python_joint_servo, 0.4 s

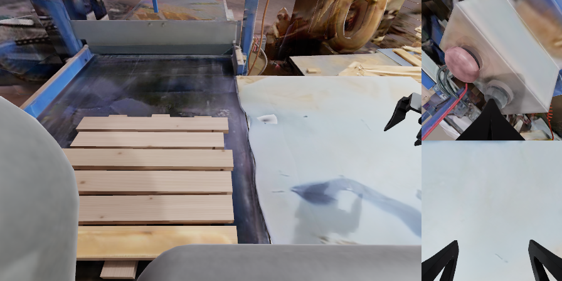R joints -68 74 -65 -72 -35 -60 -41, 450 -432 138, 15 7 -99, 57 81 15, 70. L joints -62 85 -87 -44 18 -3 -29, 255 798 142, 19 54 -82, -65 -56 -52, 0. Torso joints 709. Base. Camera 64 60 505, 70 0 -71, 0 -100 0
right.servo_j([-1.188, 1.287, -1.133, -1.260, -0.605, -1.043, -0.721])
right.gripper.move(0.070)
left.servo_j([-1.081, 1.477, -1.519, -0.760, 0.306, -0.061, -0.502])
left.gripper.move(0.000)
torso.move(0.709)
base.move(0.000, 0.000, 0.000)

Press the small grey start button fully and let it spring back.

left.servo_j([-1.066, 1.474, -1.510, -0.751, 0.314, -0.066, -0.491])
